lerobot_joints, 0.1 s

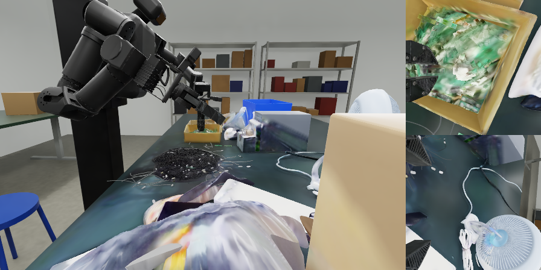R joints 25 -12 -30 -155 -2 70 42, 380 -328 214, 79 22 -57, 27 -96 1, 108. L joints -68 72 -100 -129 149 5 69, 279 239 69, -1 0 -100, 38 -92 0, 21. Camera 352 -943 323, -5 97 -24, 100 5 0
{"right_j1.pos": 24.8, "right_j2.pos": -11.8, "right_j3.pos": -30.4, "right_j4.pos": -154.5, "right_j5.pos": -2.1, "right_j6.pos": 70.1, "right_j7.pos": 42.0, "right_grip.pos": 100, "left_j1.pos": -68.4, "left_j2.pos": 71.9, "left_j3.pos": -100.3, "left_j4.pos": -128.9, "left_j5.pos": 148.9, "left_j6.pos": 4.8, "left_j7.pos": 69.3, "left_grip.pos": 19}

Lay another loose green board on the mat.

{"right_j1.pos": 24.8, "right_j2.pos": -11.8, "right_j3.pos": -30.4, "right_j4.pos": -154.5, "right_j5.pos": -2.1, "right_j6.pos": 70.1, "right_j7.pos": 42.0, "right_grip.pos": 100, "left_j1.pos": -68.3, "left_j2.pos": 71.9, "left_j3.pos": -100.3, "left_j4.pos": -129.0, "left_j5.pos": 148.9, "left_j6.pos": 4.3, "left_j7.pos": 69.4, "left_grip.pos": 3}
